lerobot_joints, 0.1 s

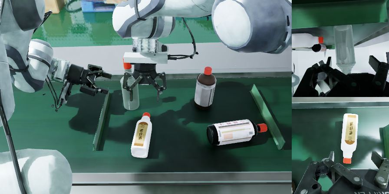R joints 41 36 -9 -91 22 103 24, 451 81 128, -46 2 -89, 3 100 1, 88. L joints 10 38 5 -108 -69 98 150, 574 223 111, 0 -93 -37, 100 -2 5, 88. Camera -186 38 702, 75 4 -66, 3 -100 -4
{"right_j1.pos": 41.3, "right_j2.pos": 35.5, "right_j3.pos": -9.1, "right_j4.pos": -91.1, "right_j5.pos": 21.8, "right_j6.pos": 102.6, "right_j7.pos": 23.9, "right_grip.pos": 100, "left_j1.pos": 10.4, "left_j2.pos": 38.0, "left_j3.pos": 5.4, "left_j4.pos": -108.2, "left_j5.pos": -68.9, "left_j6.pos": 97.7, "left_j7.pos": 149.9, "left_grip.pos": 100}

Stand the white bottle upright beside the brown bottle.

{"right_j1.pos": 42.0, "right_j2.pos": 34.7, "right_j3.pos": -8.5, "right_j4.pos": -96.3, "right_j5.pos": 23.1, "right_j6.pos": 106.5, "right_j7.pos": 25.6, "right_grip.pos": 100, "left_j1.pos": 11.7, "left_j2.pos": 27.7, "left_j3.pos": 8.8, "left_j4.pos": -110.5, "left_j5.pos": -57.6, "left_j6.pos": 100.7, "left_j7.pos": 141.6, "left_grip.pos": 100}
